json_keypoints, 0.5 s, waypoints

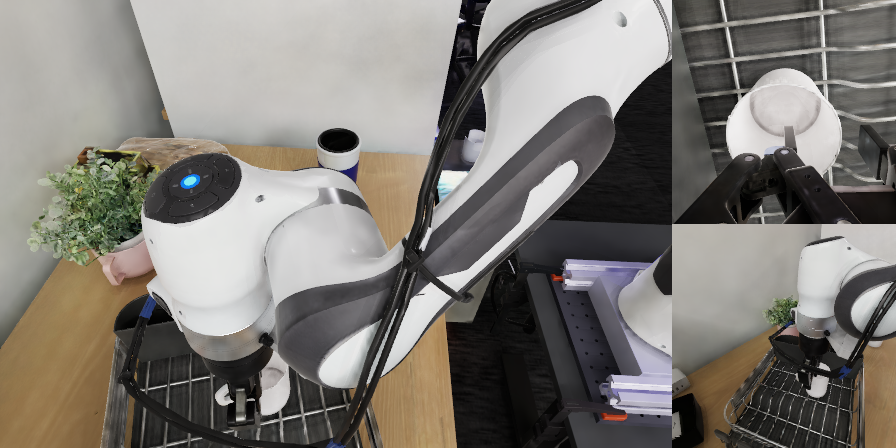R 646 216 121, 1 0 -100, -18 98 0, 50. Camera 528 437 662, 4 -69 -72, -100 -6 0
{"arm": {"points": [645.0, 215.6, 241.2, 652.1, 181.8, 121.1, 639.7, 250.2, 121.3]}}

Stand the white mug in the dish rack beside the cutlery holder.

{"arm": {"points": [641.2, 214.7, 331.3, 647.8, 180.6, 211.1, 635.2, 249.8, 211.4]}}
